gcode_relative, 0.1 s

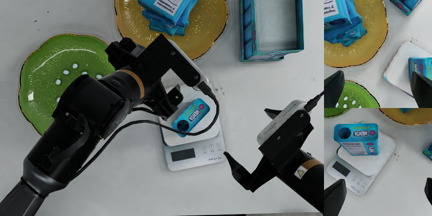R 235 -172 169, 39 40 -83, 70 -71 -2, 100. L 355 -9 191, 27 -31 -91, -76 -64 -1, 83. Camera 288 -29 805, 0 2 -100, -4 -100 -2

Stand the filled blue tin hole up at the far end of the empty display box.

T1 G91 G1 X0.5 Y13.6 Z-2.8
T2 G91 G1 X11.3 Y4.8 Z2.0 A-0.6 B-0.5 C0.5 S99.7
